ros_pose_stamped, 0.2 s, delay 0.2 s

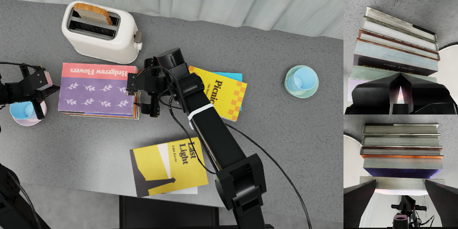R 470 76 138, 5 70 -71, -100 7 -1, 83. L 475 327 128, 23 -65 -73, 93 36 -2, 0. Camera 310 -9 961, 10 -2 -99, -1 -100 2
right_pose: {position: {x: 0.4704, y: 0.0757, z: 0.1379}, orientation: {x: -0.632, y: 0.674, z: 0.258, w: 0.282}}
right_gripper: {position: 0.0834}
left_pose: {position: {x: 0.4755, y: 0.3274, z: 0.1280}, orientation: {x: 0.521, y: 0.769, z: -0.217, w: 0.299}}
left_gripper: {position: 0.0000}

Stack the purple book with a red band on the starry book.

right_pose: {position: {x: 0.4618, y: 0.0976, z: 0.1273}, orientation: {x: -0.638, y: 0.651, z: 0.292, w: 0.289}}
right_gripper: {position: 0.0838}
left_pose: {position: {x: 0.4776, y: 0.3083, z: 0.1216}, orientation: {x: 0.513, y: 0.751, z: -0.255, w: 0.329}}
